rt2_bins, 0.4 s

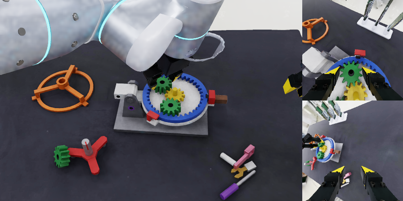R 589 -322 169, 21 41 -89, 8 -91 -40, 39. L 705 -22 103, 30 16 -94, 47 -88 0, 53. Camera 128 17 686, 66 0 -75, -4 -100 -3

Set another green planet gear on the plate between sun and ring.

0 128 128 128 128 128 128 134 128 128 126 130 128 128 49
